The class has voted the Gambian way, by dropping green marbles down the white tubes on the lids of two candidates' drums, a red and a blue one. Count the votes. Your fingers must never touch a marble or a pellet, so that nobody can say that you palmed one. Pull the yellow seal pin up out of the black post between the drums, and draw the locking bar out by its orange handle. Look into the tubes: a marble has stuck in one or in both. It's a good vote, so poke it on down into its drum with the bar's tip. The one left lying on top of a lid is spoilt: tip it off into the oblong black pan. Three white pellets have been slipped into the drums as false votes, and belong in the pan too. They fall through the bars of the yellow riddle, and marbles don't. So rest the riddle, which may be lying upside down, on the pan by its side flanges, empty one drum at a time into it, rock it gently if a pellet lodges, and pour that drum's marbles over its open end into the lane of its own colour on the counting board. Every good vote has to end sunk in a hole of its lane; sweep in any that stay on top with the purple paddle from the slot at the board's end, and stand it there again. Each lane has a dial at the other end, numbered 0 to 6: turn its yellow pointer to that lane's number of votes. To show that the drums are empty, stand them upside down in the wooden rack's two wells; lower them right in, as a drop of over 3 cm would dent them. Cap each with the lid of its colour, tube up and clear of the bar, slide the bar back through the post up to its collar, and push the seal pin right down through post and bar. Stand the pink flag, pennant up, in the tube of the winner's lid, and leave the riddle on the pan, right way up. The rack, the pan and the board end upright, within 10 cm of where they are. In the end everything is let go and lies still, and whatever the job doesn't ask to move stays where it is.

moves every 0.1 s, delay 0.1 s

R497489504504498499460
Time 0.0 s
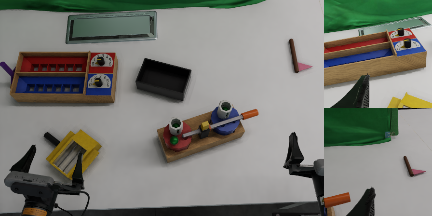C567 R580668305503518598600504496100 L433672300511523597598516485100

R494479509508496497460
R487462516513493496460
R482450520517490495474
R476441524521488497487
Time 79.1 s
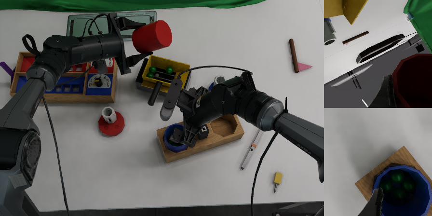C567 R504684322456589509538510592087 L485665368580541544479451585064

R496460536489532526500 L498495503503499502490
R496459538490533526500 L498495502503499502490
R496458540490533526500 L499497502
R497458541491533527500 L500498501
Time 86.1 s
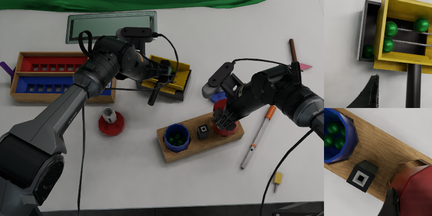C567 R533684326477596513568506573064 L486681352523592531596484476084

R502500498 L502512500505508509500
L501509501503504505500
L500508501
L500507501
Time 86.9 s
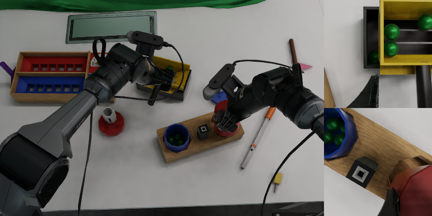C567 R533684325477596514567505574064 L486684352517592535594496466084

hold
hold
hold
hold
R500504500 L500505488498499502460
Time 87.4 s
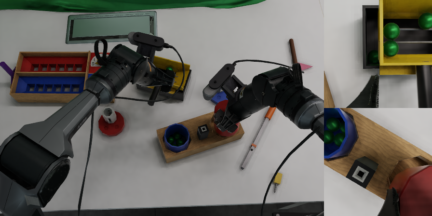C567 R533684325477596514567505574064 L487685352516592535594496466084

R499508501 L501510476497498503460
R498510503 L502520478497498504473
R496510505 L503523487498498502492
R496510506 L503521499
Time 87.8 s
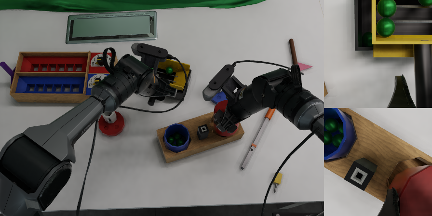C567 R533685326477596515567504574064 L487691346512594531594499467043

R496510506 L503522504
R498510503501500501490 L501514504
R499509501504500503490 L500507502
R500511499507501505490
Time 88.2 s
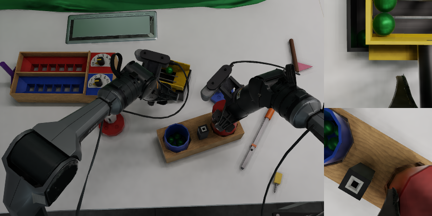C567 R533688327477596516567504575064 L488697347512594531594499467042

R501511496508501506490
R501515497507501505490
R501517498505501504490
R501519499504501504490
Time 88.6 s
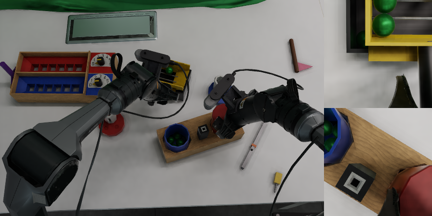C567 R533692326472593524566500575064 L488697347512594532595499467042

R501519499503501504490
R500513500502502503490
R500508500
R500505500
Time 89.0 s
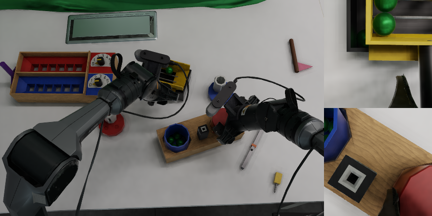C567 R533696325469591528565499576064 L488697347512594531595499468042

R500504500
R500504500
R500504500
R500503500
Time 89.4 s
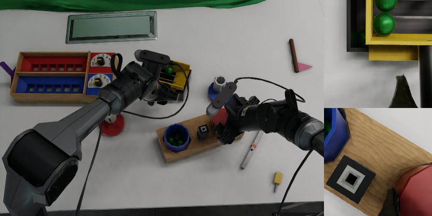C567 R533697325468590529566499575064 L488697347512594531595499468042

R500503501
hold
hold
hold
